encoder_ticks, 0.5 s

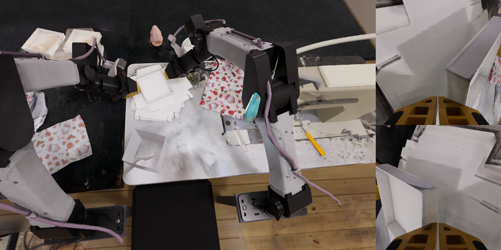R joints 19 145 120 -48 -45 -7, 470 20 41, -4 74 -67, 53 -55 -64, 0. L joints -2 121 73 -22 47 -13, 422 135 29, 21 -73 -65, -5 -67 74, 0. Camera 50 8 572, 38 -8 -92, -9 -99 5
2263,3702,3410,1505,1535,1966,0,2024,3423,2876,1795,2580,1901,0

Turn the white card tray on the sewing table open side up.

2279,3712,3409,1494,1519,1956,0,2024,3409,2872,1800,2552,1903,0
